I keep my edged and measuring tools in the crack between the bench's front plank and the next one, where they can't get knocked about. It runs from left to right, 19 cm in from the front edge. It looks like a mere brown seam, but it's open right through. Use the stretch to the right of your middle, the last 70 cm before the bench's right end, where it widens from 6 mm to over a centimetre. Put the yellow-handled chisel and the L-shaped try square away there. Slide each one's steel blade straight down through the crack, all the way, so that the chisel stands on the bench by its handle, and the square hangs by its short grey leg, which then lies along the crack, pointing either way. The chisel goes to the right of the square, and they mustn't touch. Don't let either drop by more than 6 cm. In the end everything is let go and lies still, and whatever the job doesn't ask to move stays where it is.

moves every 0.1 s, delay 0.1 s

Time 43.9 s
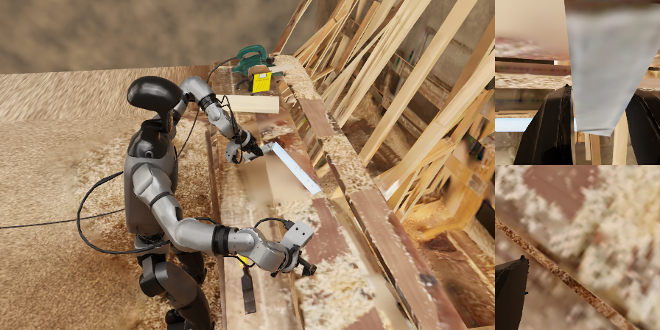C536 R535681387549571551570502429080e468650380 L514674498568568528470492595029e454621517

L532456450526538480490e511487479
L527455446529538480490e509486477
L522456445532537479490e508485475
L516458445533535479490e506486474
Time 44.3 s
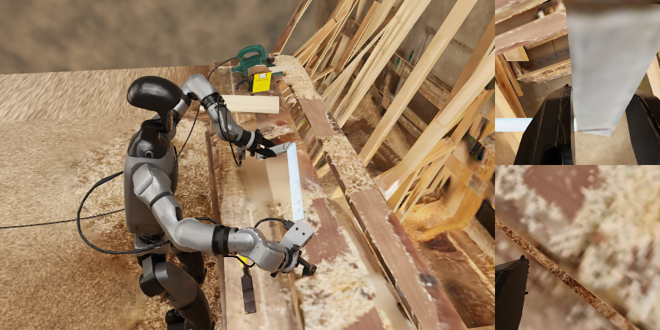C536 R535681387549571551570502429080e468650380 L523662481587548510508466594029e458617510

L512460448534532479490e504487474
L508462450535529479490e502487474
L505463453535525478490e501488474
L503465458533521477490e500490475
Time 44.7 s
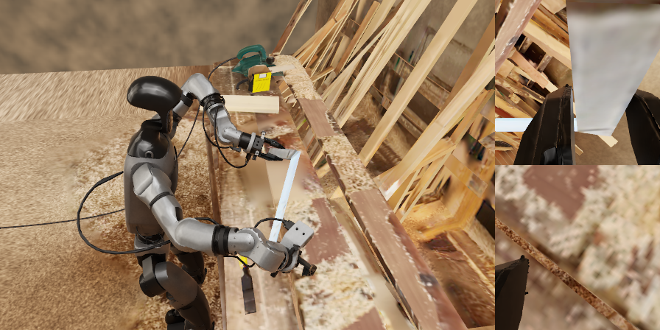C536 R535681387549571551570502429080e468650380 L527650461595529485532428562029e460613501

L502466462530518477490e498491477
L501468467528515478490e497492478
L501469472524511479490e497493481
L501472478520508480490e497495483
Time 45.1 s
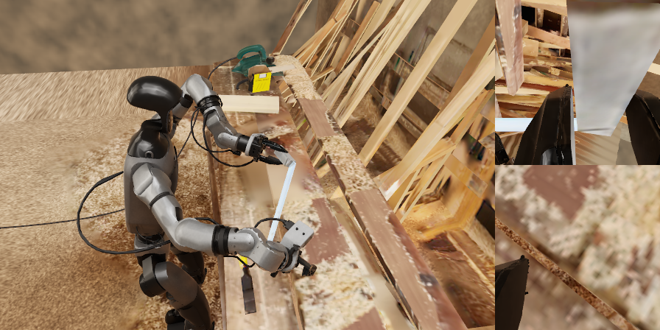C536 R535681387549571551570502429080e468650380 L526642445593516468524406522029e461610492

L501474483516505482490e497496487
L501478489512503486490e497497490
L502482495507501489490e497497494
L503486501503499493490e498498498
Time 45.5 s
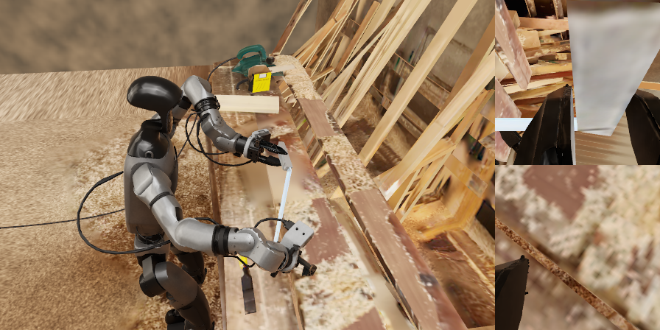C536 R535681387549571551570502429080e468650380 L525637437592509461511401502029e460609487

L505489504501498495490
L505490506500498496490
L505490506499498496490
L505491506499497496490
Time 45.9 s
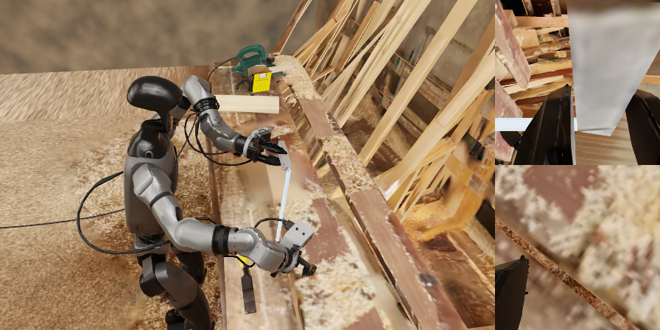C536 R535681387549571551570502429080e468650380 L525636436591508460509400500029e460608486

L505492507499497496490
L504493506499498497490
L503497504
L502498502
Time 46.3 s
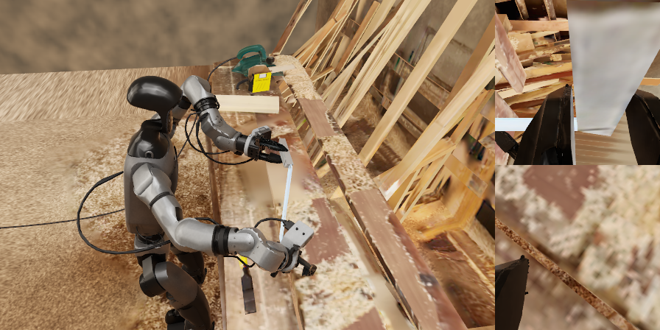C536 R535681387549571551570502429080e468650380 L526635437592506462506400501029e460608486

hold
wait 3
L500501500501500499490
L500503500
L500505500500500498490
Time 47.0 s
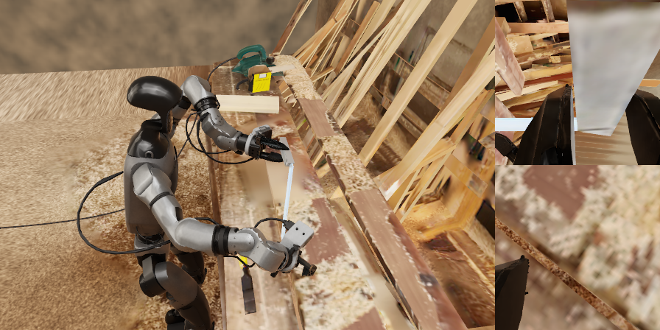C536 R535681387549571551570502429080e468650380 L526634438592505462505400501029e460608486

L499506499500500498490e498498491
L499508499e496497490
L499509500
L501509503
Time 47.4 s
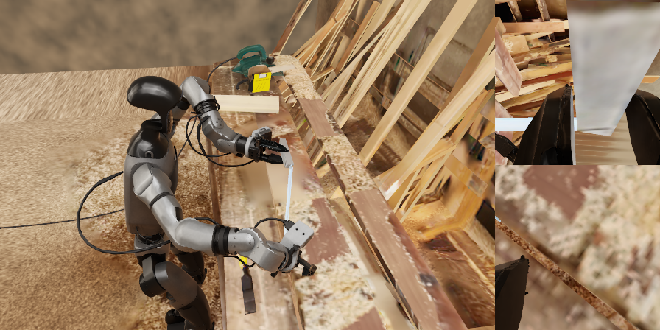C536 R535681387549571551570502429080e468650380 L526635437592502462502400500029e460608484

L500508503
L500509501
L499509501e497498493
L499507501e497498493
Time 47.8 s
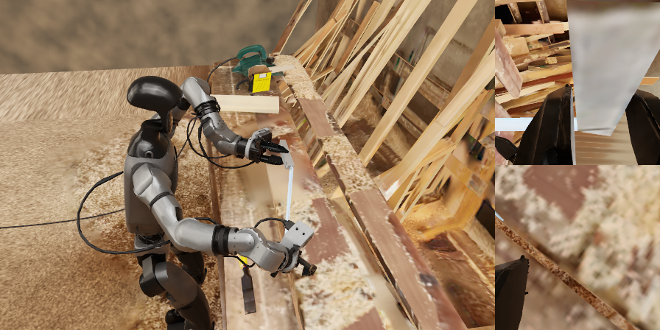C536 R535681387549571551570502429080e468650380 L526637437593501462502400500029e460608484

L500505502
L501503503
L500503502
L500503502
